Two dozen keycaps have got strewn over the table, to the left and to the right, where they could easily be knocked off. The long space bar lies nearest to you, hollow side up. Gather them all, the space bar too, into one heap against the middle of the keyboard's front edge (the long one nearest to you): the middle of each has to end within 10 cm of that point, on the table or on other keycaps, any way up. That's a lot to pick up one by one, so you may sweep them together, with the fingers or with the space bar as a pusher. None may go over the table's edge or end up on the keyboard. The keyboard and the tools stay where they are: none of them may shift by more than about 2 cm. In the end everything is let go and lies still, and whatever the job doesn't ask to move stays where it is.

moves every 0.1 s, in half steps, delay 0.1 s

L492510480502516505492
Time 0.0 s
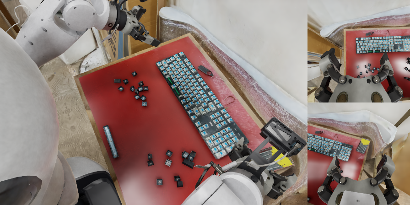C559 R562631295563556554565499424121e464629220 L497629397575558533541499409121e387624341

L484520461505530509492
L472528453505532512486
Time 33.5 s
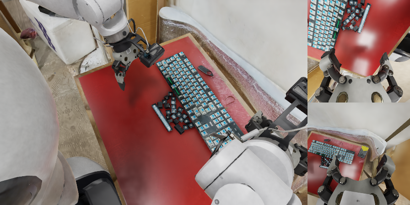C559 R565609301563556554565499424121e499612204 L483651366533591474440500420120e386583399

L483494516498492499500
L487494514500494500500
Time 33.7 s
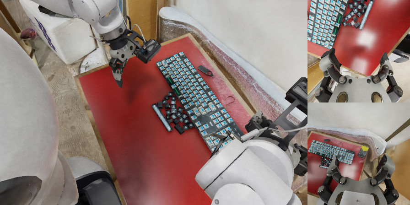C559 R565609301563556554565499424121e499612204 L481650368534591476443500418120e383581400

L488494512501494498500
L489494508501494498500
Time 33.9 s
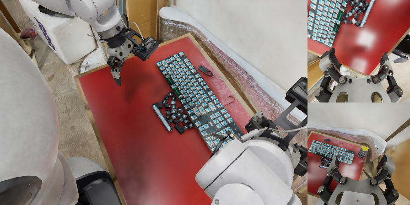C559 R565609301563556554565499424121e499612204 L480650370535591477445500417120e382579400

L489496508500494500500
L491496509
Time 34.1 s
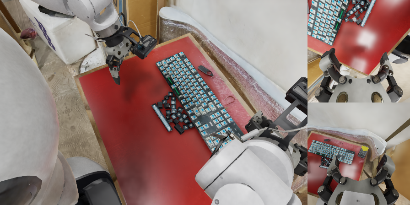C559 R565609301563556554565499424121e499612204 L479650371536591478447500415120e380578400

L491496509500496500500
L496498505
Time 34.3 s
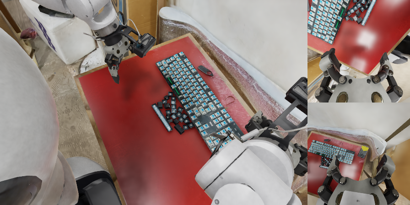C559 R565609301563556554565499424121e499612204 L478649372536591478448500415120e379577400

hold
hold
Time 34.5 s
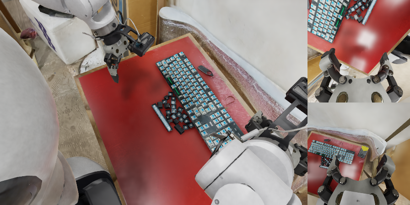C559 R565609301563556554565499424121e499612204 L477649372536591479449500414120e379577400

hold
hold
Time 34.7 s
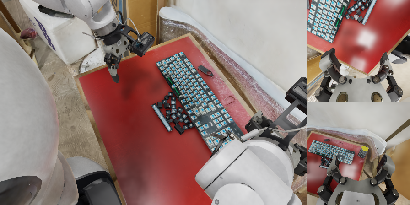C559 R565609301563556554565499424121e499612204 L477649372536591479449500414120e379577400

hold
hold
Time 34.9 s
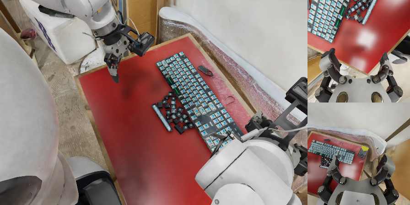C559 R565609301563556554565499424121e499612204 L477649372536591479449500414120e379577400

hold
hold
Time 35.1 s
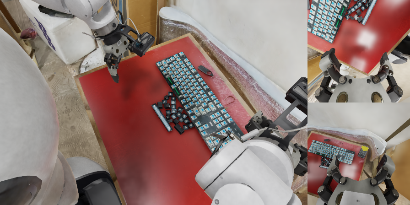C559 R565609301563556554565499424121e499612204 L478649372536591479449500414120e379577400

hold
hold
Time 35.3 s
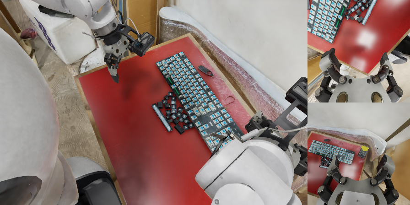C559 R565609301563556554565499424121e499612204 L478649372536591479449500414120e379577400

hold
hold
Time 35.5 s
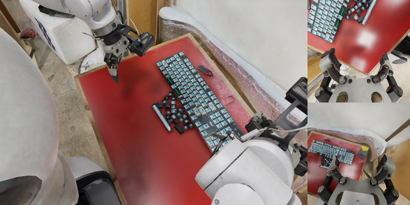C559 R565609301563556554565499424121e499612204 L478649372536591479449500414120e379577400

hold
hold
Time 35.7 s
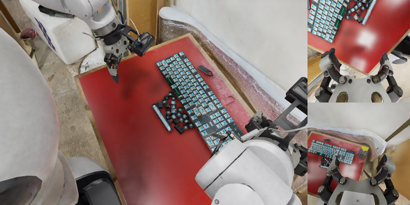C559 R565609301563556554565499424121e499612204 L478649372536591479449500414120e379577400

done
